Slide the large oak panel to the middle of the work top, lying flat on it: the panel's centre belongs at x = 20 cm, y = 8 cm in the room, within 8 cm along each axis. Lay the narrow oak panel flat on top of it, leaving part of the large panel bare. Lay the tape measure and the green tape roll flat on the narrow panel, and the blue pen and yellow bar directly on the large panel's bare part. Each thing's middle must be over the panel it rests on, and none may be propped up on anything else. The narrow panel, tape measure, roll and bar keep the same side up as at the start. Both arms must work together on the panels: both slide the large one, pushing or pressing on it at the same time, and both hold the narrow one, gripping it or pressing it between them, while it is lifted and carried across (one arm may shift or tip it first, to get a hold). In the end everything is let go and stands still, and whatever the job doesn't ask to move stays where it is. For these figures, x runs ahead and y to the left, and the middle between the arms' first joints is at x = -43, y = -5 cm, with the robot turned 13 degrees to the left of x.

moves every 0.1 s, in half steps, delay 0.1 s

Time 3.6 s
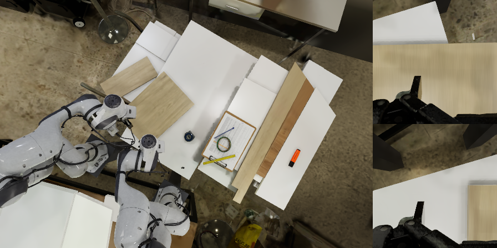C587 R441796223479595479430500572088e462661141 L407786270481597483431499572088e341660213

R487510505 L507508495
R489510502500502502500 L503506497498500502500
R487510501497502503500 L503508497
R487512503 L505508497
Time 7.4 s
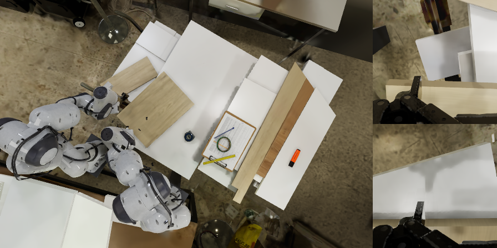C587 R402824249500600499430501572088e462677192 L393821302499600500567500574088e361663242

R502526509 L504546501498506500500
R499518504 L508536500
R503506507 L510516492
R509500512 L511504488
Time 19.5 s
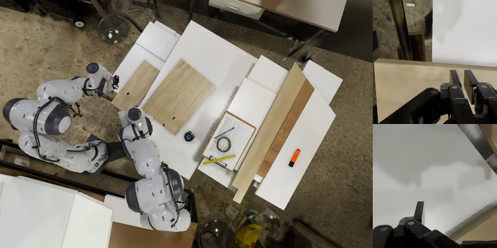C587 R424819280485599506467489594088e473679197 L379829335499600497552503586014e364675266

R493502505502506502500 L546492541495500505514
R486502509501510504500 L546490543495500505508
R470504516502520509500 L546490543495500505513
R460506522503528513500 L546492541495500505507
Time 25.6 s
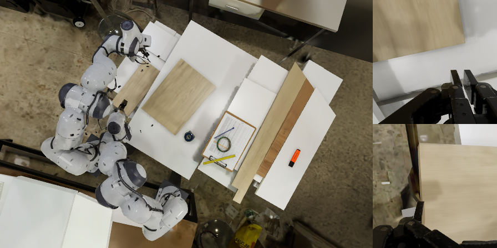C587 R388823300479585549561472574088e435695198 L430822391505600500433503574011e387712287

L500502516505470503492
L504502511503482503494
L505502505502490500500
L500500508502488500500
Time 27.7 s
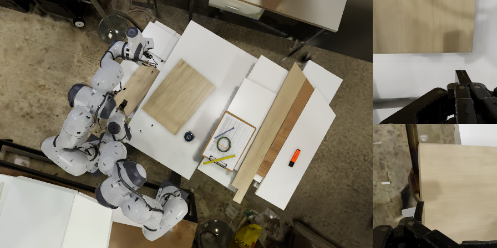C587 R388823300479585549561472574088e435695198 L430838393503600504420500560000e390722289

L497542497
L494518490
L492502488
L487496485
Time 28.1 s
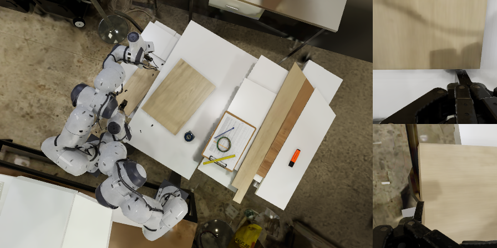C587 R388823300479585549561472574088e435695198 L429845392503600504419500559000e391726289

L485496484500498500500
L477500485500494500500
L469502481498490500500
L460500477500488500500
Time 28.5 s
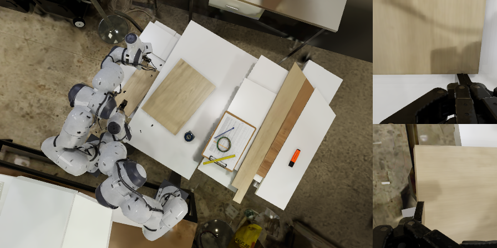C587 R388823300479585549561472574088e435695198 L425845390503600504418500557000e390721288

L454498475500486500500
L461498475500488500500
L466498476500490500500
L481498483500494500500
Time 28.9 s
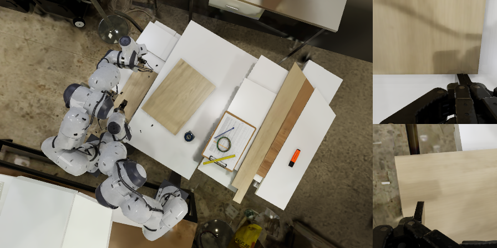C587 R388823300479585549561472574088e435695198 L417845386503600505413500549000e389716287

L485500486
L500488500
L508476512
L512456509
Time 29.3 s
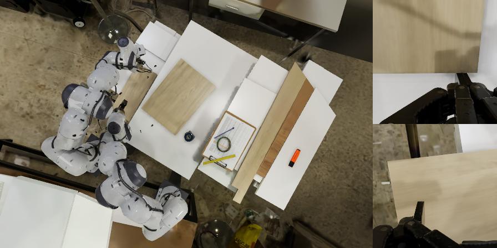C587 R388823300479585549561472574088e435695198 L415843385502600505412500548000e389713286

L509448498498504500500
L505460485496518499514
L502476482495530497509
L504490484495536497513e470482507
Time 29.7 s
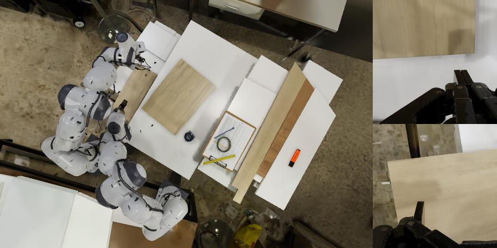C587 R388823300479585549561472574088e435695198 L417835385504600503417502555008e388709285

L504486484495538495500
L506482483495536495515
L504482480493536494509
L506486481495538497515
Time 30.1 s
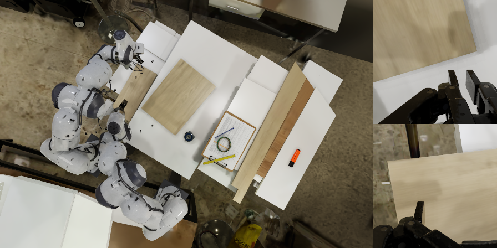C587 R388823300479585549561472574088e435695198 L418832382507600497435507576021e383706287

L508484483495538497508
L505484485494536499515
L506484483492536498508
L505484485492536500513
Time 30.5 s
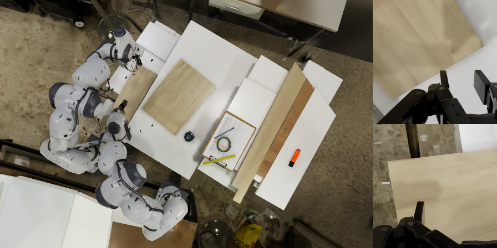C587 R388823300479585549561472574088e435695198 L419829379507599491458511590038e381705287

L505484485492536498507
L507484485494538499540
L505486485494538499540
L504484484494536501537
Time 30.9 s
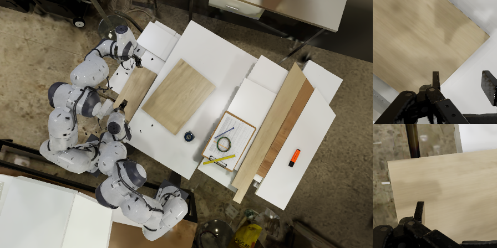C587 R388823300479585549561472574088e435695198 L421827376505599484485516597056e379705288

L505482485493536503527
L505484485493536503518
L507486487493536503508
R498500491498498498500 L505486487493538503500
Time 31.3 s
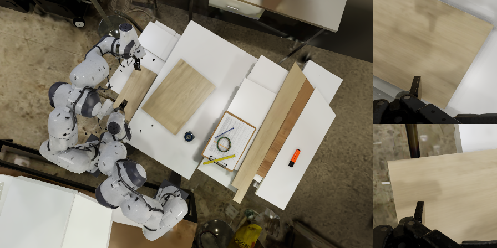C587 R388823300479585549561472574088e435695198 L422823372499598479511521597088e380705288

R496500483495496495500 L505486487495538503500
R496498474494496490500 L505488489495528503500
R498494473494496490500 L502492492497520503500
R498496475494498492500 L501492496498516502500
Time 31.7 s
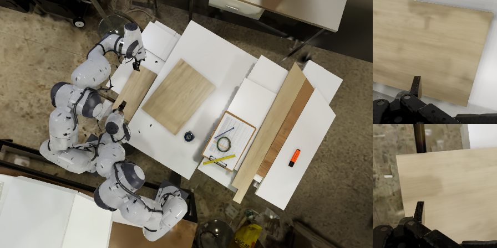C587 R387823297481587545558472577088e434694196 L423821370492597476533525591088e381706287

R500498482495498495500 L503494497500512502500
R503498486497498493500 L503496497498510502500
R500498490 L500496498500506502500
R499498487497498495500 L500496500500506500500
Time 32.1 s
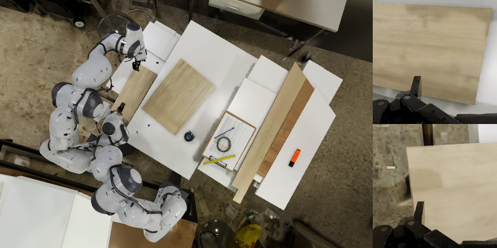C587 R386823293484589543555472578088e432693192 L423820369489596475540527587088e382706287

R501496488497498495500 L500496498500510500500
R501496486497498495500 L501496496498510500500
R498496489 L499496496
R501498496
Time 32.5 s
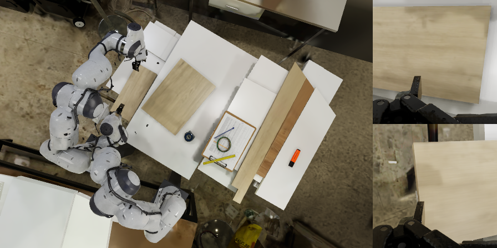C587 R385823291486590541554472580088e431692190 L423820368488596475545528585088e382706287

R504498501
R502498500
hold
hold
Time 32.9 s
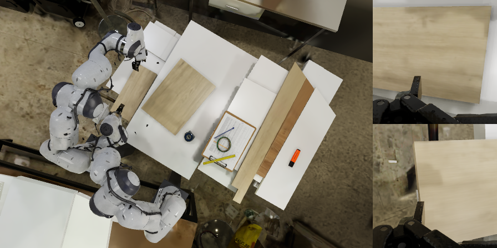C587 R386823291486590541554472580088e430692190 L423820368488596475545528585088e382706287

hold
hold
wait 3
R498510500 L502512500
R498520500 L502526500
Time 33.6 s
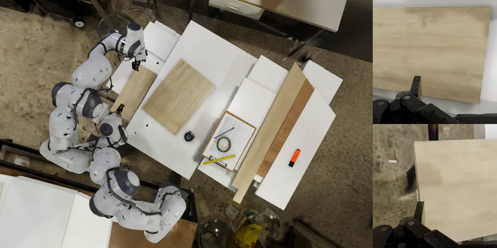C587 R386823291486590541554472580088e430692190 L423820368488596475545528585088e381706287

R494540501 L504548499
R491552502 L504560499
R491558504 L506564501502502500500
R492554506500502500500 L506560501
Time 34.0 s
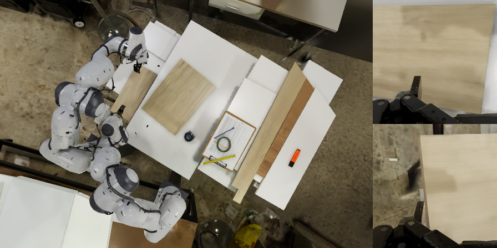C587 R385831290487591540553472580088e428697192 L423829367488596475545528585088e382711289

R494550507 L504558499
R494550507 L500558498
R499542506 L498548500
R500530508 L498536500
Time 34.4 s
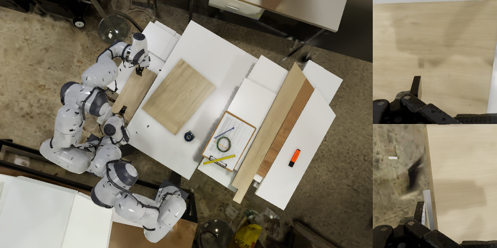C587 R385841291488591540554472579088e425704196 L424841367487596476546527584088e384716291

R503512513 L497514495
R504504517 L492504490
R508502520 L489500483
R508504520 L488498481
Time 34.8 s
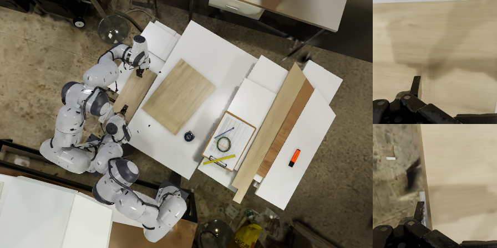C587 R386844293488591541554472579088e426707198 L423845365487596476546527584088e384717291

R506504520 L489500483
R509502525 L486500478
R511494523 L486494478
R513486523 L486490478493500505500
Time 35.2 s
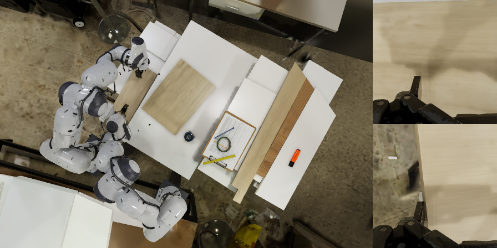C587 R386844294487591539554474580088e427707199 L422844364489597478546524585088e383714290

R513466523 L488474479493500505500
R513448523 L488458481493500505500
R516426522 L488436479493500503500
R516418522 L488428479493500503500
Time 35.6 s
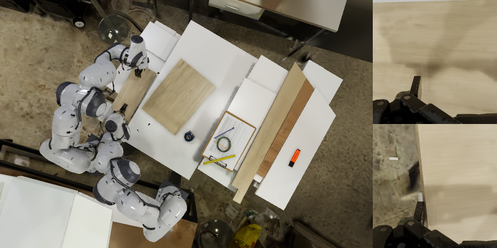C587 R385839294487591538554474580088e428704198 L422838364488597478546525585088e383710288

R516414522 L488424479493500503500
R516416522 L489426477493500505500
R516428520 L489440477493500505500
R516440522 L489452477493500503500
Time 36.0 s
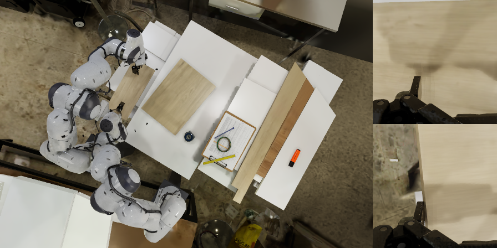C587 R385823294487591538554474580088e430694192 L422822364488597478546525585088e381702285

R516462522 L488472479493500503500
R515472524 L488482479493500503500
R515484524506502499500 L490492479493500503500
R517488524506502501500 L492496480493500503500
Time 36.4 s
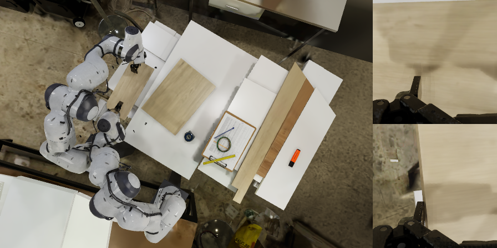C587 R385818294487591538554474580088e431690189 L422817364488597478546525585088e380698283

R515490524 L490498479493500503500
R515488524 L490498479493500505500
R515488524 L490498479493500505500
R515488524 L490498479493500505500
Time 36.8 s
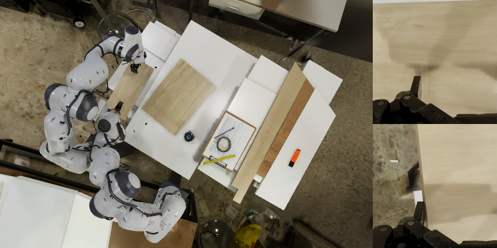C587 R386818294486591538554474580088e432690189 L422817364488597478547525585088e380698283

R515490526 L490498481493500503500
R515488526 L490498481493500503500
R515488526 L490498481493500503500
R515488526 L490498481493500503500
R515490526 L490500481493500503500
R529488519504496499500 L492498480493494503500
R542486512504490499500 L493496478493488503500
R565482502506484501500 L495494476493482503500
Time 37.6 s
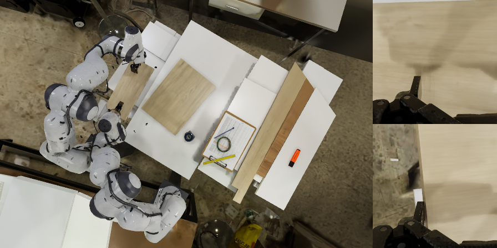C587 R387818293486592538551474582088e434689189 L422816364489597478544525586088e380698283

R574480498506480501500 L498492475493478503500
R581480496506478501500 L498492471493476503500
R576480499506478501500 L499492469493476503500
R574480500507478504500 L497492469493476503500
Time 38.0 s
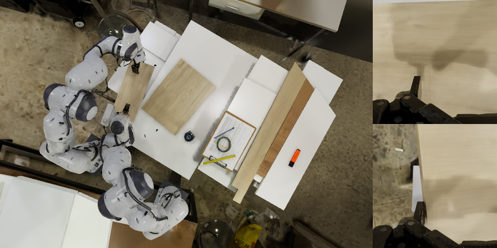C587 R400816287480592534538475589088e447682192 L423815363492597476530525592088e379697283

R573480502507478504500 L499494467494476501500
R573480504505478503500 L500494465494476501500
R572478506506478501500 L502494464494476501500
R570476506505478503500 L503492460494476501500
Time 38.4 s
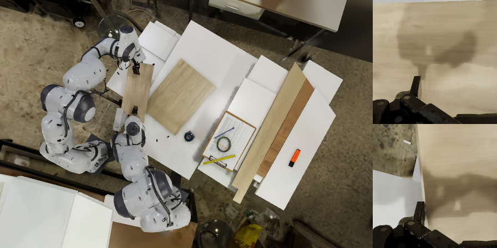C587 R414816282474592530521475594088e465678194 L423814361497597476513525596088e378695281

R570476508507478504500 L505494458494476501500
R570476510507476504500 L505494458494476501500
R569478512508476502500 L508494457492476500500
R565478513505478503500 L508494455492476498500
